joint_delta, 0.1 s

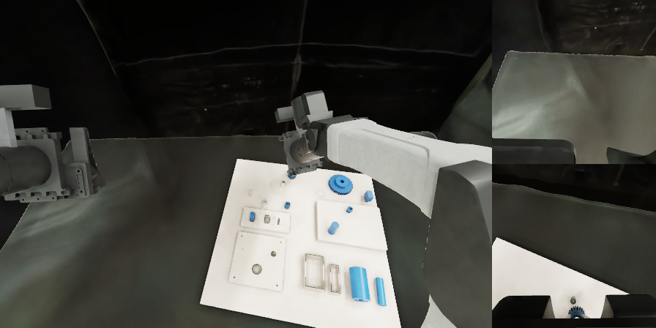R joints 10 112 81 -26 0 0, 448 -173 47, 54 10 -84, 16 -99 -1, 12. L joints -1 73 72 -43 -1 1, 334 249 215, 73 1 -69, -1 -100 -2, 74. Camera 86 -31 546, 63 -3 -78, -7 -100 -2

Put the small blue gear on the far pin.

R505502517511502501488
